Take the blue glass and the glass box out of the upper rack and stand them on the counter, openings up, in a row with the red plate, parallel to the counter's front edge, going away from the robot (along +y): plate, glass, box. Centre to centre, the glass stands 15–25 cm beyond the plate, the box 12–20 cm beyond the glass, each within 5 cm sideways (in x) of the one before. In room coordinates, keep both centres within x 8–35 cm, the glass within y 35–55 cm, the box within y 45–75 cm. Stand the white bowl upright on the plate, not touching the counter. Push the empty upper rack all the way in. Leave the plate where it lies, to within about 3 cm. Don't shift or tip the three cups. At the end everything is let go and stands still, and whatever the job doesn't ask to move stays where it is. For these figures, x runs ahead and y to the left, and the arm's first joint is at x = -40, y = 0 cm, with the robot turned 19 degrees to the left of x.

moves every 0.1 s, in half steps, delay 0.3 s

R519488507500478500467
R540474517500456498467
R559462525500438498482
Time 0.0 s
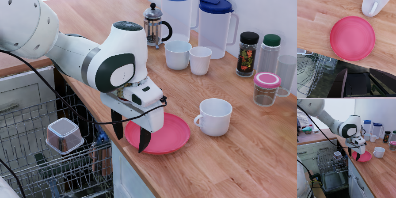C534 R490687470500600501572501431078e421569389

R570456529500430498500
R574456529498426498500
R574458529496426497500
R572462529494424497500
R570464531495424495500
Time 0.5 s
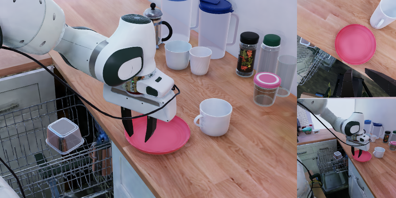C534 R496682473501600504589501455046e424569390

R572470531495424495500
R572472529495424495500
R572478529494424497500
R574482529494424497500
R574486529496424497500
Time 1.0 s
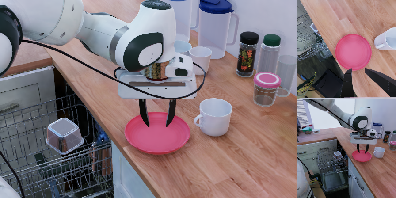C534 R509675479502600505600498501046e430569394

R574490531496424497500
R572490531496424497500
R569490533496424497500
R569490535498424498500
R569490535498426500500
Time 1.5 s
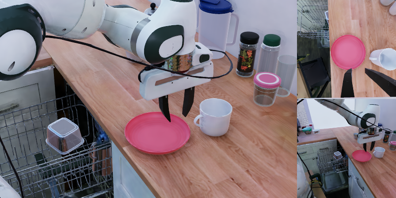C534 R522673483503600506587495548046e438571401

R571490533498426500500
R571488533500426502500
R571488533502426502500
R571488535502426502500
R571488537502428502500
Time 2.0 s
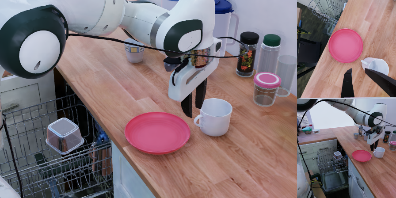C534 R534672488504600505554494584046e445575408

R568490539502428502500
R547492533503448505500
R528494525503470505500
R511494516503486507500
R502490513503494507500
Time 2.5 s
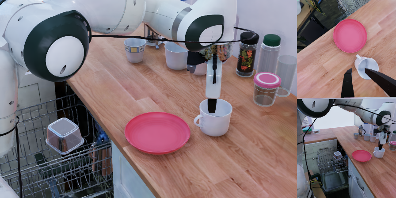C534 R546671493503600505510494599046e454580414

R496488509503496505500
R497490508503496505500
R499492504
hold
hold
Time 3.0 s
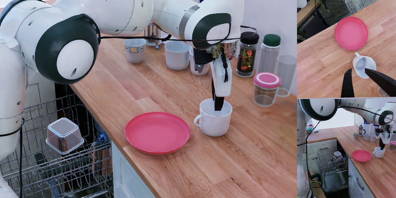C534 R549671495502600506502494600046e457582416

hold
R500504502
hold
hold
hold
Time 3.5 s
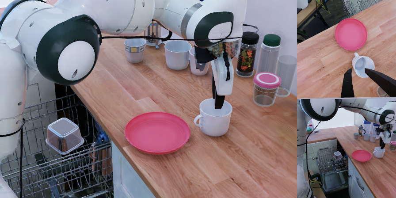C534 R549670495500600507501493600046e457583416

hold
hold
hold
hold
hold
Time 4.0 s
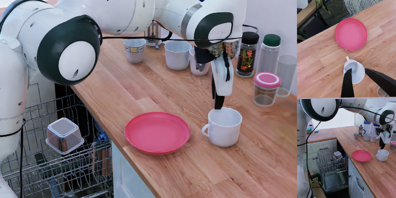C534 R549670495500600507501493600046e457583416

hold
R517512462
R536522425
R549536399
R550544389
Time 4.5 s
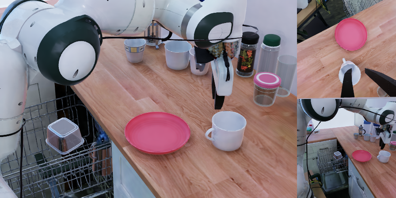C534 R549670495500600507501493600046e458583416

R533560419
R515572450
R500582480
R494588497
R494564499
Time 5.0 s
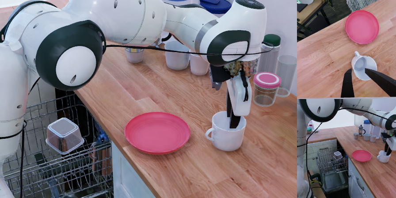C534 R558676479499600506501494600046e460583413

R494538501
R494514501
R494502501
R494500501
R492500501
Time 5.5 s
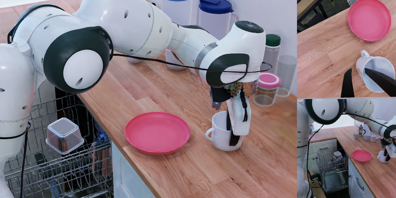C534 R558689478499600506501494600046e463585414

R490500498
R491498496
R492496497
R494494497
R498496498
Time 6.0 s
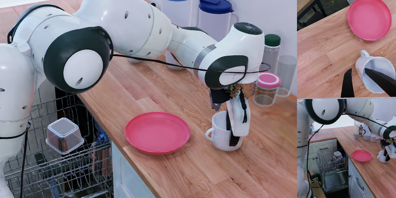C534 R558689478500600507501493600046e462585414

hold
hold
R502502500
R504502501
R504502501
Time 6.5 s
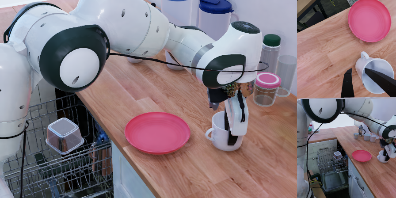C534 R557688478500600507501493600046e461584413

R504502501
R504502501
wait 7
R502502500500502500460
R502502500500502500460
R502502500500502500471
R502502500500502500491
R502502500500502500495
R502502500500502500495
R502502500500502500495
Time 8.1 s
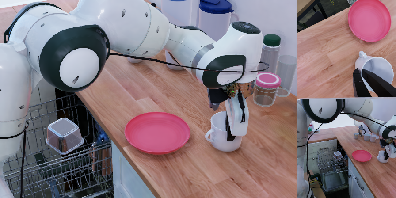C534 R557688478500600507501493600006e461584413

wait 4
R492468497
R483434491
R461414493
R438398493
R411410496
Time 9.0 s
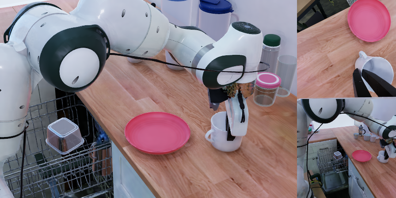C534 R558688478500600507502493600006e461583413

R391432499
R385456496
R381472495
R383476493
R389476494497498495495
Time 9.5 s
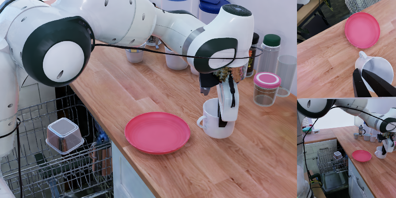C534 R549678480500600508503492600006e454579410

R389476494497496493495
R389474494497496491495
R394474493497496491495
R400476490497498491495
R411478488498498489495
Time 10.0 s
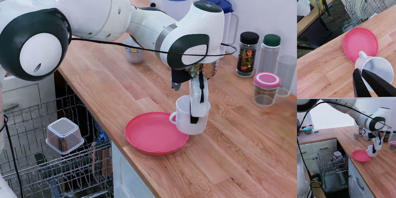C534 R530678484496600508503492600006e445574406

R423482486498498489495
R436482484498498489495
R452482483498498489495
R467488482498496489495
R479494482498496489495
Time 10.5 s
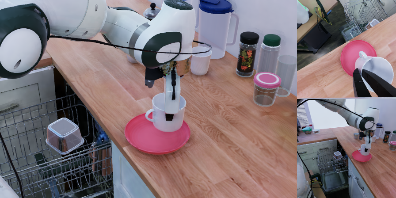C534 R514678486496600508503492600006e438571402

R485498481498498489495
R487500481498498489495
R487498483497498491495
R486498485497496491495
R488496488497496491495
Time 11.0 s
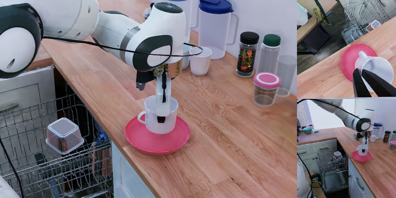C534 R510680486496600508503492600006e436571400

R490492490498496489495
R492490490497496491495
R494486491497496491495
R494484491497496491495
R495484491497496491495
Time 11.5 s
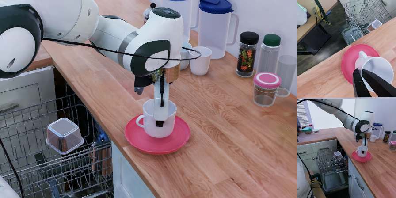C534 R508682486496600508503492600006e436571400

R495484491497496491495
R496484489497498491495
R494486489499498494495
R496488489
R498492489
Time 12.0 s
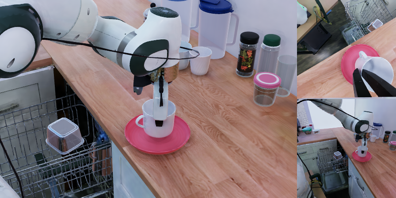C534 R508682486498600507502493600006e435571400

R501498492
R505502497
R506504499
R506504503
R503504505
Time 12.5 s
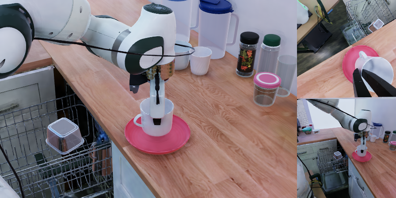C534 R507680484500600507501493600006e433570398

R503504505
R501504504
R503504505
R503504505
R503510505
R503514505
R504516503
R502518502
R502520502
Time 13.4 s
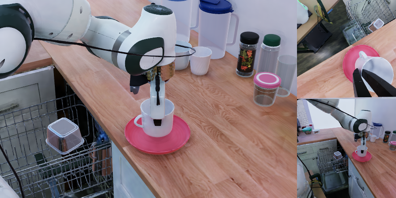C534 R507680484500600507501493600006e433570398

R500516500
R500518500
R498518500
R498516500
R498518498
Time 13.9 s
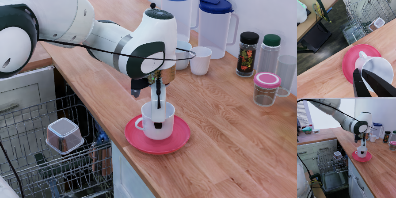C534 R508683485500600507501493600006e434570400

R500500500
R500500500
hold
hold
R500498500500500500527
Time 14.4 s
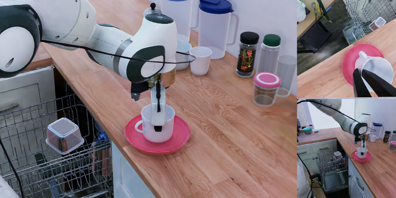C534 R508686485500600507502493600006e435571400

R500498500500500500527
R500498500500500500518
hold
hold
hold
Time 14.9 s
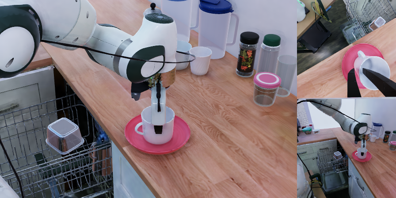C534 R508686485500600507502493600031e435571400

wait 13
R498464500
R498428500
R484408507500498498500
R471400517501496494500
R433428535502492486500
R401458551503490482500
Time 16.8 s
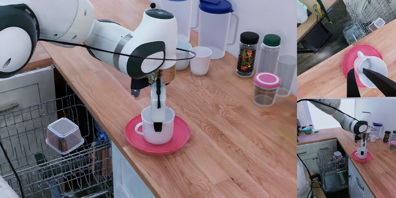C534 R508681485500600506501494600032e433570399

R373484565504488478500
R358500568504486476500
R358504568507486475500
R360502566509484473500
R362500565509484473500
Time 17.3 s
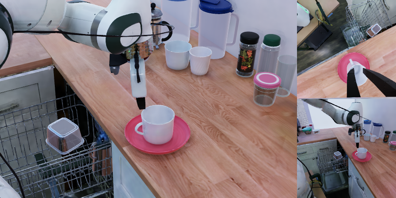C534 R494669493507599507494494600032e425569394

R364498565510484475500
R368502566510486475500
R374506569510486477500
R382520570510486477500
R385534575510484479500
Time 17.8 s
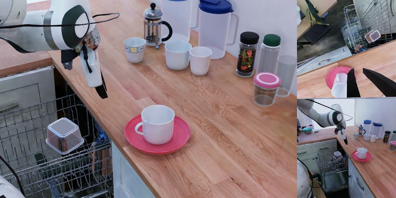C534 R466669506523597510482494598032e418569392

R392556582509484483500
R395574589506484487500
R402592596506486489500
R407604601505486493500
R415622603505486495500
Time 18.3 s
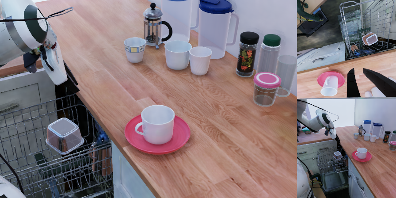C534 R445672516540590517471495596032e416569396

R421634600503488496500
R422644598501490496500
R418652595499490496500
R418656593499490494500
R421658591499490492500
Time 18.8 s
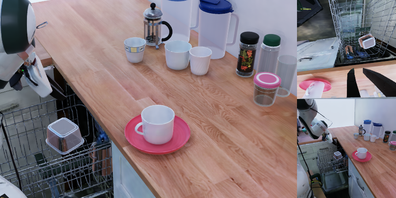C534 R432689529550583525460496592032e427575416

R421660588500490490500
R422660586500490488500
R440620562499494494500
R458582539
R476544522
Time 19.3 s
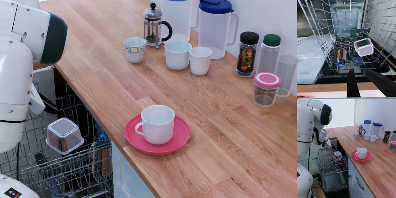C534 R420712544555578530453499588032e434591441

R488520512
R489514506
R486516500
R486518498
R490516498
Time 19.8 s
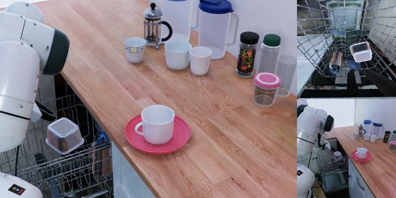C534 R415723551557576531452500588032e432602452

R494512501
R498506502
hold
hold
hold
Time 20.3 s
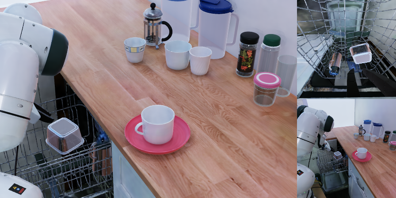C534 R414725550556577531451501587032e431603453

hold
hold
hold
hold
R526502480497498504495
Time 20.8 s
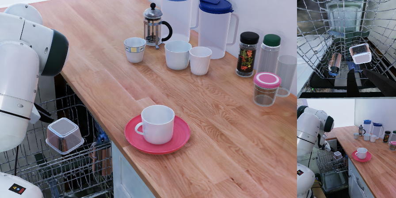C534 R414725551556577531451500587032e432603453

R549504462496498509495
R571504444494498513500
R564496446494498509500
R570488437492498509500
R567484431490496508500
R571486421490496510500
R555486433491496506500
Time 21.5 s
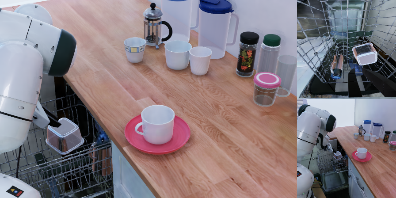C534 R421729547551581529452498588028e437601450

R559486429490498508500
R559488429490498508500
R562490428490498510500
R559490429490498508500
R551498444491498506500
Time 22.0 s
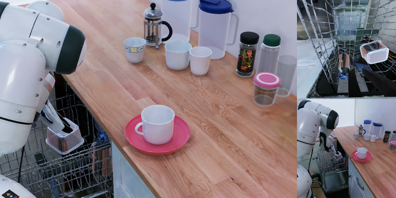C534 R432729539545585527451498587028e443596444

R536504456491500505500
R526508468493500503500
R517508475494498501500
R514508480
R513510482
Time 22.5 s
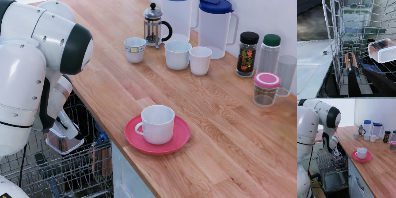C534 R442731532540588525451498587028e447593440

R513512484495498503500
R513516486
R512516488
R510514490
R506508491
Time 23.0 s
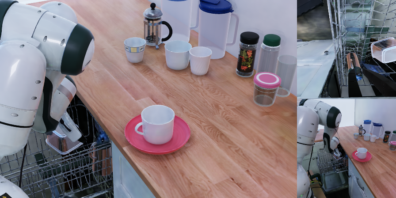C534 R445733531540589524452498588028e447593439

R503504492
R503502494
R503502494
R503502494
R503502494
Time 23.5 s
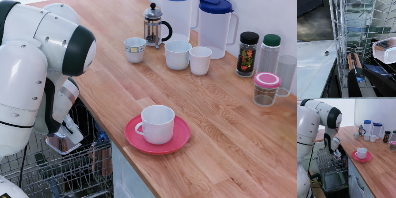C534 R446734530539589523452499588028e448594440

R501502494
R499502496
R497500495
R496500497
R496498499
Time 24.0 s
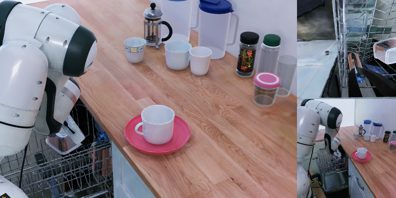C534 R447734530539589523451499587028e449594440

hold
hold
hold
hold
R517508505500494498500
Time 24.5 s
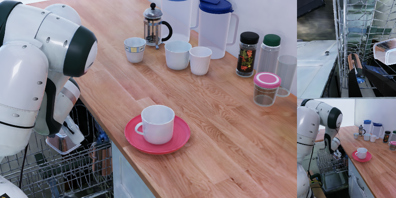C534 R446735529538589523451499587028e449594439

R529516509498490498500
R531520510498490498500
R528528511500492500500
R522530516500494500500
R517528521
R512524523
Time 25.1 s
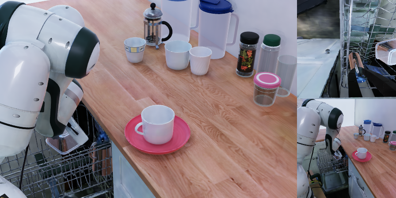C534 R449736529539589524447501585028e450595439

R510522524
R510522522
R512522523
R512524523
R509520520
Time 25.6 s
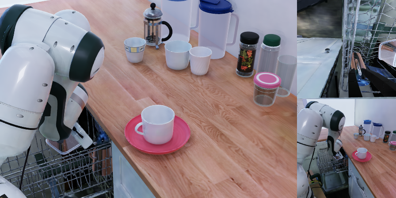C534 R452739530539589524446501584028e452597441

R507514519
R503510517
R503506517
R503504517
R503504517
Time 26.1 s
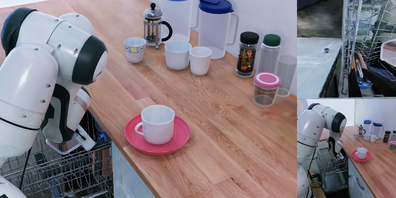C534 R453742530538589524446501584028e454599442

R503506515
R500506510
R497504506
hold
hold
hold
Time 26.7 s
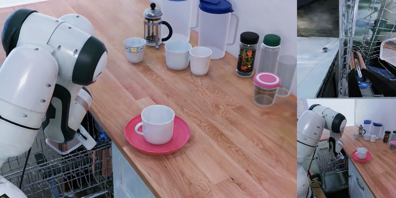C534 R453743532538589524445501584028e453600443

R502498498
R502498498
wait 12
R500498498500490500473
R500496500500480500473
R498496500500472502488
R501498494498470502492
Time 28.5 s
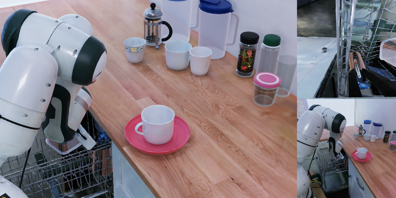C534 R453743533538589525445500584020e453601444

R499498494498476502492
R499498494498482502492
R497498493498488502492
R497498493498490500492
R497498495498492500493
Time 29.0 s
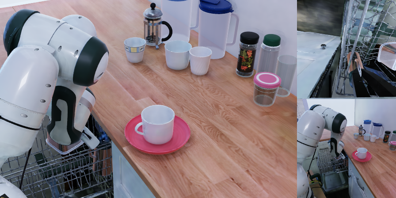C534 R453743533535589530436500577009e454601443

R497498495498492500493
R497498495500494502493
R495498495
R495498495
R494498497
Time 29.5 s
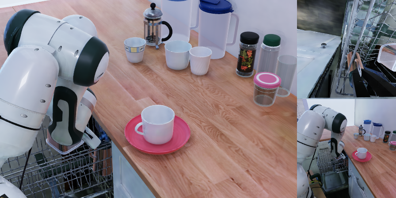C534 R453743533534589530433500575009e454600443

R494498497
R494498497
R489490496497500493492
R481484495494500487493
R475476493493502481493
R471470493492504476492
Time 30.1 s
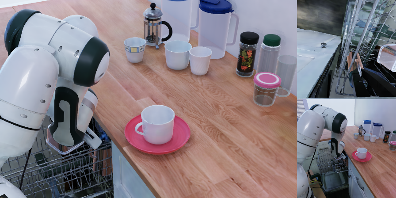C534 R453743533533589531432500573009e454600443

R471466493492504476492
R475466493492506476492
R479468494494508477492
R483472495496508475493
R489474496496508475493
